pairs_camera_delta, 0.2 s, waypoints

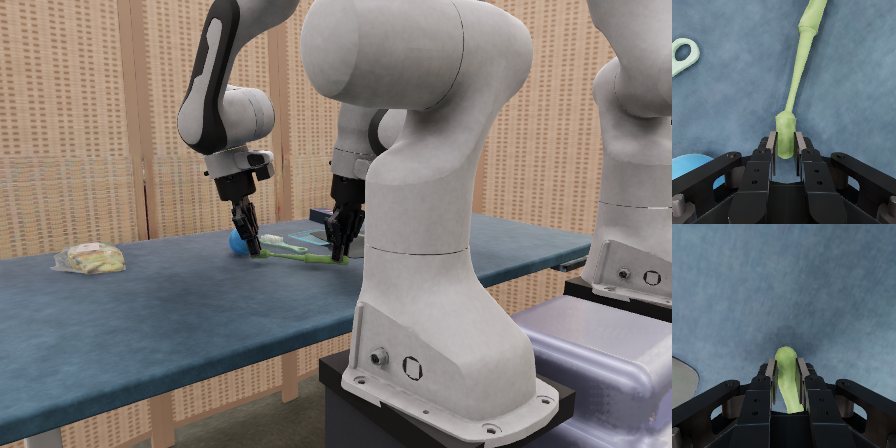R 10 55 968, -15 95 27, -50 17 -85, 16. L -169 46 1010, 25 95 20, 2 20 -98, 15. Camera 280, 0 -98 -19

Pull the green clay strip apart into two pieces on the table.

R: position x=+18 y=-1 z=-4 rotation rx=+0.0 ry=-3.6 rz=-0.2 grip=+1 | L: position x=-7 y=+0 z=-12 rotation rx=-0.9 ry=+0.2 rz=-0.4 grip=-1
